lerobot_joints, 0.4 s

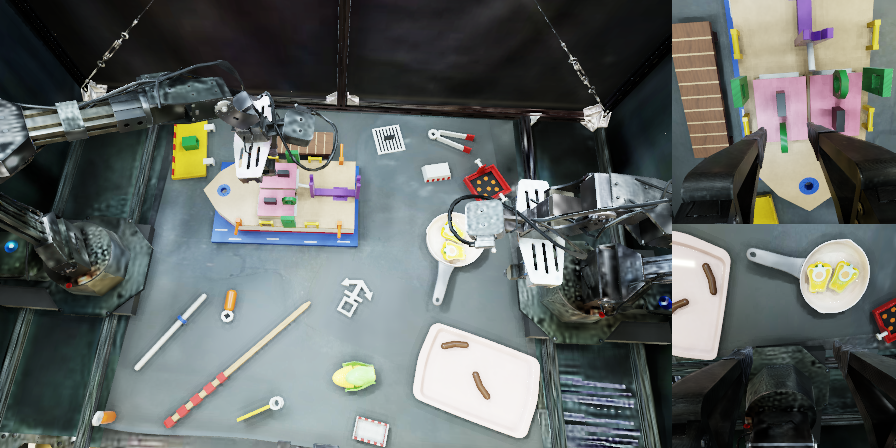R joints -5 -38 36 0 84 -4, 14 -280 226, 1 14 -99, 100 1 1, 63. L joints 30 0 17 -5 58 30, 189 123 152, 4 -24 -97, -100 -1 -4, 32. Camera -208 -18 899, 35 2 -94, 6 -100 0
{"right_j1.pos": -4.8, "right_j2.pos": -38.4, "right_j3.pos": 35.6, "right_j4.pos": 0.3, "right_j5.pos": 83.6, "right_j6.pos": -4.1, "right_grip.pos": 100, "left_j1.pos": 29.8, "left_j2.pos": 0.1, "left_j3.pos": 16.7, "left_j4.pos": -5.0, "left_j5.pos": 58.2, "left_j6.pos": 30.5, "left_grip.pos": 50}

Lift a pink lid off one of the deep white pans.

{"right_j1.pos": -5.0, "right_j2.pos": -38.3, "right_j3.pos": 34.5, "right_j4.pos": 0.8, "right_j5.pos": 83.4, "right_j6.pos": -4.3, "right_grip.pos": 100, "left_j1.pos": 30.4, "left_j2.pos": -0.1, "left_j3.pos": 16.4, "left_j4.pos": -5.3, "left_j5.pos": 58.2, "left_j6.pos": 31.0, "left_grip.pos": 49}
